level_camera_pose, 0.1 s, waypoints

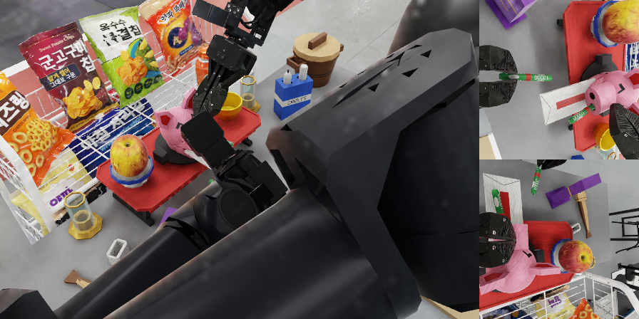R -81 556 667, -46 76 -45, -70 0 71, 0. L -20 604 494, -15 81 57, 80 -24 55, 10. Camera 726, 0 71 70, 100 0 0
R480639417454576455430500571000 L495651374485581557580476555010

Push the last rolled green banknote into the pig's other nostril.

R480641417454577455430500571000 L496643389495574567563451559000
